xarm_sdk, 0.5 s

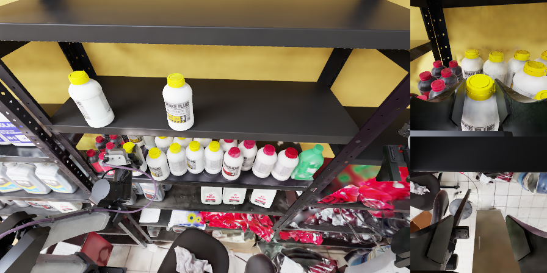R 275 -563 195, 46 1 -89, 1 -100 -1, 87. L 382 319 160, 93 14 34, 16 -99 -2, 47. Camera -49 9 703, 68 3 -74, 5 -100 0
right.set_servo_cartesian([274.8, -563.5, 195.3, -179.5, -27.3, 0.2])
right.set_gripper_position(850)
left.set_servo_cartesian([382.1, 319.3, 160.4, -3.6, -69.9, -167.4])
left.set_gripper_position(457)

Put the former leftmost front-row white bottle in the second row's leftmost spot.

right.set_servo_cartesian([274.7, -563.3, 195.4, -179.4, -27.3, 0.2])
left.set_servo_cartesian([412.4, 332.0, 156.6, -3.7, -70.0, -165.2])
left.set_gripper_position(20)
